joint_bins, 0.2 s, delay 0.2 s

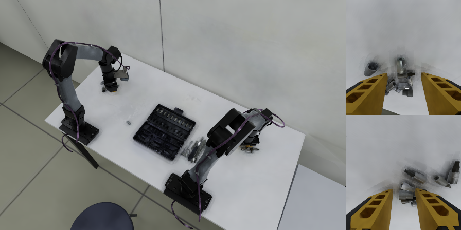R joints -20 114 72 -49 0 -50, 327 -427 13, -1 0 -100, 51 -86 0, 39. L joints 4 101 57 -46 0 47, 290 331 22, 1 0 -100, -69 -73 -1, 59. Camera -239 -376 1035, 45 27 -85, 51 -86 0

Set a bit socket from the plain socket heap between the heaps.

128 127 127 129 129 128 109 128 129 129 127 128 129 162
